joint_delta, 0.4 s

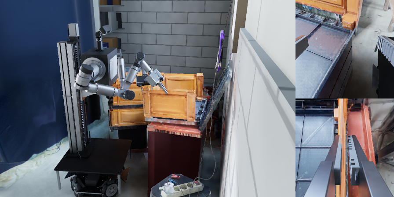R joints 155 -126 -115 -75 -26 115 41, 470 -28 252, 66 -12 -74, -23 -97 -4, 6. L joints -96 -97 69 -138 -67 124 52, 308 223 159, 20 -84 -51, -98 -20 -7, 76. Camera 509 -1778 840, -9 93 -34, 100 10 0

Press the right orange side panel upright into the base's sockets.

R499502504504505498503494 L500500500500500500500501
